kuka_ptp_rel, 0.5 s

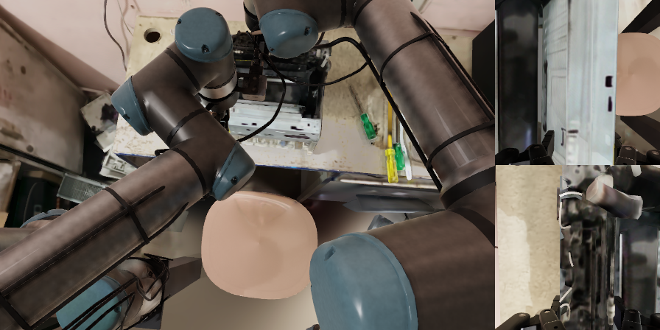R joints 109 -67 83 -106 -90 -69, 564 31 179, 0 -1 -100, -100 3 0, 58. L joints 48 -92 117 -115 -91 -131, 411 103 162, -1 -2 -100, -100 3 1, 62. Camera 146 15 893, 21 4 -98, 9 -100 -2

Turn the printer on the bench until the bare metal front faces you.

R: PTP_REL {A1 -0.73, A2 0.34, A3 0.58, A4 -1.00, A5 1.83, A6 -1.87}
R: GRIP(17.5)
L: PTP_REL {A1 -0.73, A2 1.06, A3 -0.75, A4 1.18, A5 1.00, A6 -2.28}
L: GRIP(21.0)
